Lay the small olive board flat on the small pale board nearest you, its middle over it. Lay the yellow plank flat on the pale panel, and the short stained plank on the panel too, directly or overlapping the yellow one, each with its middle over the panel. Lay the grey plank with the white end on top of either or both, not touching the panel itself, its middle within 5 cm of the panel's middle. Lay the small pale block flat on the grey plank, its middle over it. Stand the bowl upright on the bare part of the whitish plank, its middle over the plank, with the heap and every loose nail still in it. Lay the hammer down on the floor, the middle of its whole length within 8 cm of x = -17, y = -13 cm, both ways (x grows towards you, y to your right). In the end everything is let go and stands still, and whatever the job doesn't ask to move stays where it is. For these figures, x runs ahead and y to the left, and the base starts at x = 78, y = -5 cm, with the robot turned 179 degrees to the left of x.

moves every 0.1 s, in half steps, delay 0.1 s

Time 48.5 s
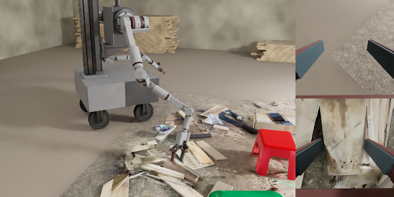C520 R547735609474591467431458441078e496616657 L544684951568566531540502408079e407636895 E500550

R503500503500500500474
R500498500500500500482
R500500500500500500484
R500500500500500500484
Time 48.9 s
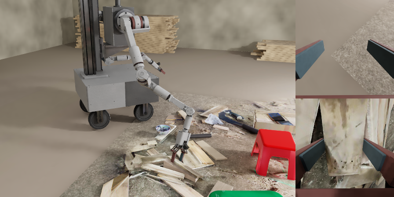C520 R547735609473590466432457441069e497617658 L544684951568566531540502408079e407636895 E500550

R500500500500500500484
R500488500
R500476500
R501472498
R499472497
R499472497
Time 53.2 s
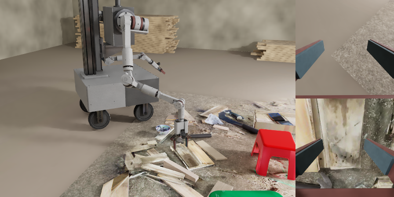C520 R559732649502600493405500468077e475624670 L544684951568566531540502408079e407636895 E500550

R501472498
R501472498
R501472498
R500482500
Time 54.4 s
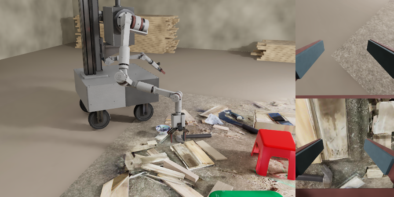C520 R553719645502600495403501476077e467620666 L544684951568566531540502408079e407636895 E500550

R490492493
hold
hold
hold
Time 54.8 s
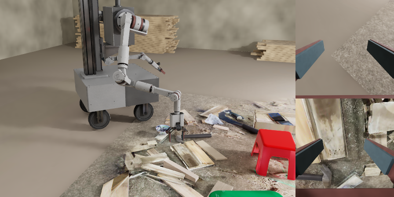C520 R551718643502600495403500478077e464619664 L544684951568566531540502408079e407636895 E500550

R474512489504506502500e488494497
R406540461510518507500e453476484
R327560422516534509500e414454471
R275552381512548507500e393432466
R261526357505556504500e392422468
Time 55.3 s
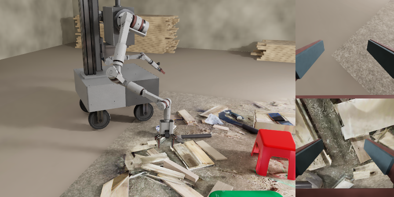C520 R527727632499600505400499497077e454613661 L544684951568566531540502408079e407636895 E500550

R287500363498550504500e414426473
R358488405497532503500e448450484
R443492462497512501500e481480494
R490498493
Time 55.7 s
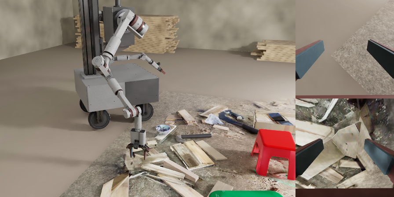C520 R489728608499600505404497527077e437600656 L545684951568566531540502408079e407636895 E500550

hold
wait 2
R499512502
R500524500499500497500
R504528502498498495500
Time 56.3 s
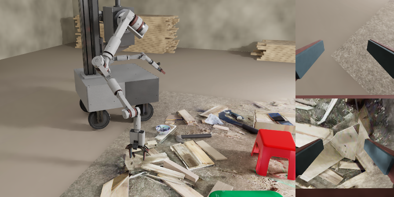C520 R489729608499600504404498527077e437601656 L545684951568566531540502408079e407636895 E500550

R501518503
R499508502
R500506500
R500502500498500499466
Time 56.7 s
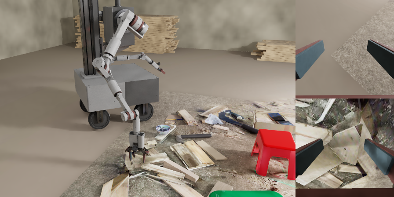C520 R489733608501600504404500527077e438602658 L544684951568566531540502408079e407636895 E500550

R502500501498500499466
R500500500500500500476
R500500500500500500483
R500500500500500500483
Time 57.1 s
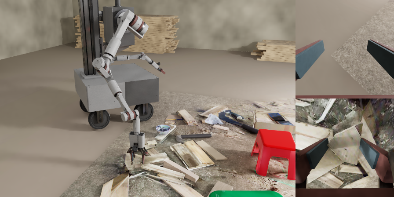C520 R490733608502600503404501527061e438603658 L544684951568566531540502408079e407636895 E500550

R500500500500500500483
R500488500
R500476500
R499472497
R498472499
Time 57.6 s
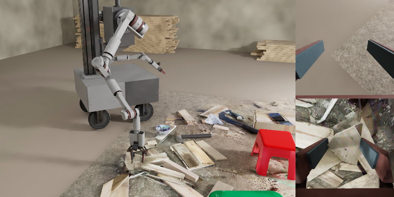C520 R490729608501600503403501526061e436601658 L544684951568566531540502408079e407636895 E500550

R500472500
R498472499
R498472499
R498472499
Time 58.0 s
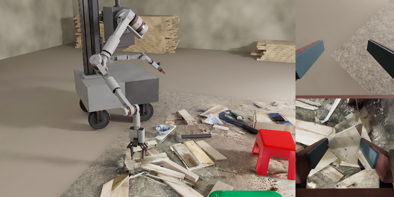C520 R489724608501600503403501526061e433598657 L544684951568566531540502408079e407636895 E500550

R501482498
R501494498
R500500500
hold
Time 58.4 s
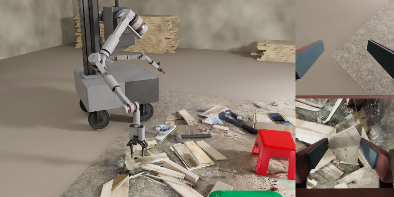C520 R489721608501600503403501526061e432597657 L544684951568566531540502408079e407636895 E500550

hold
R504506517501490503490e501504503
R514524567502464505490e501518518
R533540625502432505490e497532536
R550544670503410503490e498542549
R566534694504398502490e501548557
